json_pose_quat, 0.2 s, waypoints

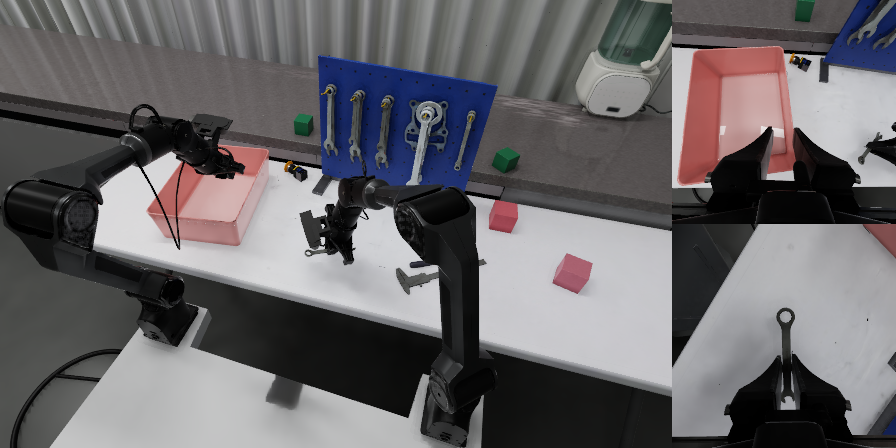R 281 29 44, 7 30 -95, 78 57 24, 11. L 300 298 202, 57 0 -82, 1 -100 0, 26. Camera -303 -180 765, 66 22 -72, 32 -95 0
{"right": {"position": [0.281, 0.029, 0.044], "rotation": [0.037, -0.436, -0.886, -0.151], "gripper": 0.011}, "left": {"position": [0.300, 0.298, 0.202], "rotation": [0.001, -0.954, -0.003, -0.300], "gripper": 0.026}}

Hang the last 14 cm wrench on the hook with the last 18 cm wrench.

{"right": {"position": [0.311, 0.059, 0.119], "rotation": [0.051, -0.552, -0.765, -0.327], "gripper": 0.000}}
